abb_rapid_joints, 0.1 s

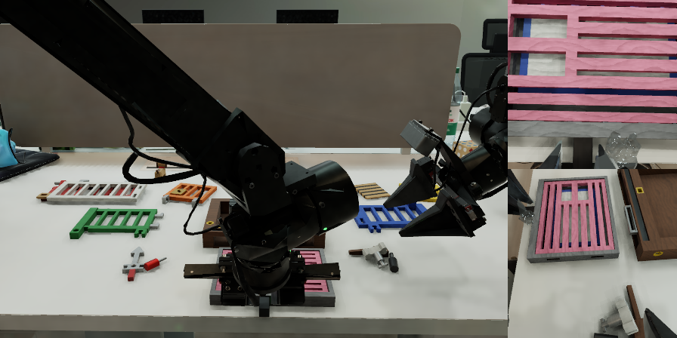R joints -4 95 60 -51 -55 -88, 300 -183 95, 7 82 -57, 100 -9 -1, 90. L joints -67 104 62 -32 -31 -62, 218 4 22, 54 -1 -84, -2 -100 0, 23. Camera -228 17 343, 95 0 -32, 0 -100 0
T_ROB_R: MoveAbsJ [-3.6,94.9,60.0,-51.2,-55.1,-87.5], vmax, fine, tool0;
T_ROB_R: g_MoveTo 89.6;
T_ROB_L: MoveAbsJ [-67.5,104.2,61.5,-32.4,-31.1,-62.0], vmax, fine, tool0;
T_ROB_L: g_MoveTo 23.3;

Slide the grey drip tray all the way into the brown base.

T_ROB_L: MoveAbsJ [-67.0,105.4,61.0,-30.4,-30.4,-60.9], vmax, fine, tool0;
T_ROB_L: g_MoveTo 23.7;
